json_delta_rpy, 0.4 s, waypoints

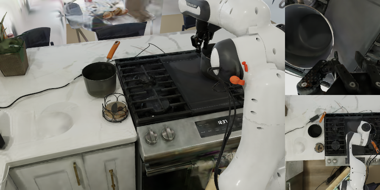R 391 -552 212, -3 -12 -99, 35 93 -13, 44. Camera 83 480 757, 41 -66 -62, -85 -53 1

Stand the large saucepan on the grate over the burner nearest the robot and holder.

{"arm": {"position": {"x": -33.3, "y": -14.1, "z": 3.5}, "rotation": {"roll": -0.5, "pitch": 1.0, "yaw": 5.6}, "grip": 0.49}}
